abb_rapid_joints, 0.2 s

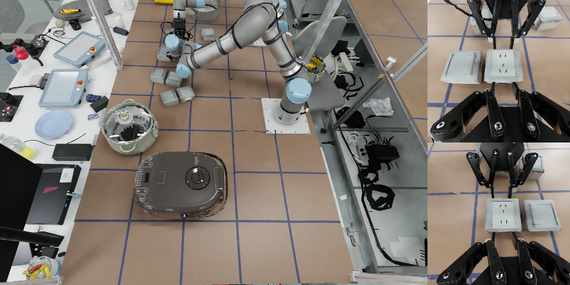R joints 87 -58 97 -130 -65 -92, 640 -159 40, 1 41 -91, 100 -3 0, 43. L joints -102 -132 -88 -43 56 77, 639 -47 37, -2 -57 -82, -100 2 1, 44. Camera 469 1124 1033, -4 -48 -87, -100 0 5
T_ROB_R: MoveAbsJ [87.3,-57.9,97.4,-130.1,-64.8,-91.8], vmax, fine, tool0;
T_ROB_R: g_MoveTo 43.2;
T_ROB_L: MoveAbsJ [-101.8,-131.6,-88.3,-42.8,56.2,76.9], vmax, fine, tool0;
T_ROB_L: g_MoveTo 43.9;

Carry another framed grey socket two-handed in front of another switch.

T_ROB_R: MoveAbsJ [87.6,-57.1,96.9,-130.5,-64.7,-91.5], vmax, fine, tool0;
T_ROB_R: g_MoveTo 43.5;
T_ROB_L: MoveAbsJ [-101.7,-132.2,-87.8,-42.5,56.0,77.2], vmax, fine, tool0;
T_ROB_L: g_MoveTo 43.5;
